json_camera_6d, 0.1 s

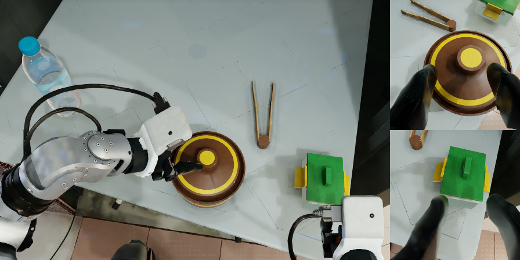R 233 135 563, 12 -43 89, 99 -3 -14, 34. L -10 34 569, 69 2 72, 39 83 -40, 48. Camera 681, 0 -44 -90
{"right": {"position": [0.233, 0.135, 0.563], "rotation": [-0.085, -0.901, -0.425, 0.990, -0.027, -0.141], "gripper": 0.034}, "left": {"position": [-0.010, 0.034, 0.569], "rotation": [0.603, -0.557, -0.571, 0.391, 0.830, -0.397], "gripper": 0.048}}

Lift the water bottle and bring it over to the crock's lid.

{"right": {"position": [0.233, 0.135, 0.563], "rotation": [-0.087, -0.901, -0.425, 0.989, -0.028, -0.142], "gripper": 0.034}, "left": {"position": [-0.044, 0.025, 0.578], "rotation": [0.529, -0.617, -0.582, 0.546, 0.773, -0.324], "gripper": 0.054}}
